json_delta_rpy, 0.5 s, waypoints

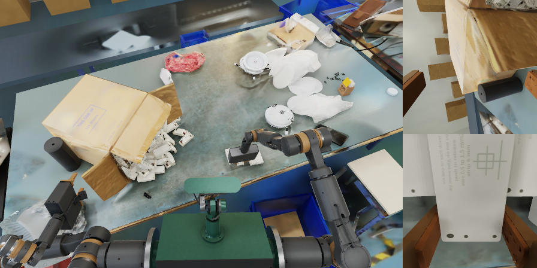R 494 -173 38, 8 1 -100, 17 -98 0, 36. L 250 497 368, 94 0 -35, -35 1 -94, 72. Camera -121 19 1216, 57 1 -82, -1 -100 -2

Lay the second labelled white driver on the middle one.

{"right": {"position": {"x": 30.3, "y": -29.9, "z": 31.8}, "rotation": {"roll": 0.1, "pitch": 0.1, "yaw": -0.1}, "grip": 0.40}, "left": {"position": {"x": -0.1, "y": 0.2, "z": -0.2}, "rotation": {"roll": 0.0, "pitch": 0.1, "yaw": -0.1}}}
